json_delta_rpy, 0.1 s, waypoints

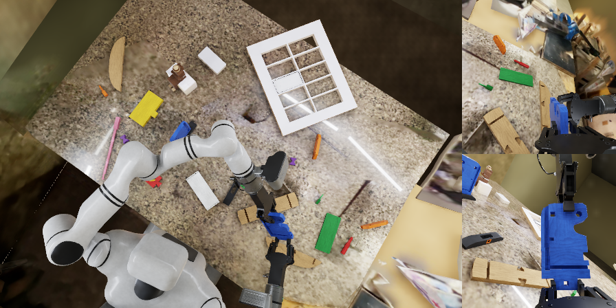R 232 -284 108, 92 24 -30, 37 -74 56, 36. L 287 -202 199, -33 -66 -67, -87 -6 49, 26. Camera 292 -54 1163, 10 5 -99, 48 -88 1

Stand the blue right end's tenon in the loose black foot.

{"right": {"position": {"x": -0.3, "y": -0.8, "z": 0.1}, "grip": 0.00}, "left": {"position": {"x": 0.2, "y": 0.3, "z": -1.7}, "rotation": {"roll": -0.2, "pitch": 0.1, "yaw": 0.0}, "grip": 0.40}}
